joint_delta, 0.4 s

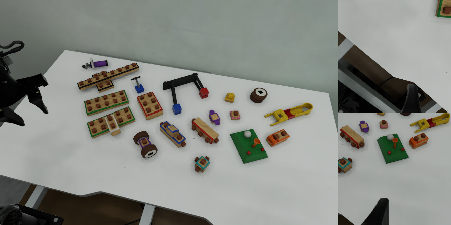R joints 1 1 -27 4 69 -11, 83 -282 305, 78 5 -63, 13 -99 8, 100. L joints 16 74 -52 -4 68 -30, 220 339 253, 7 -6 -100, 70 -70 9, 48. Camera 21 -22 643, 56 12 -82, 21 -98 0

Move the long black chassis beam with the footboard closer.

L528678374458486347499
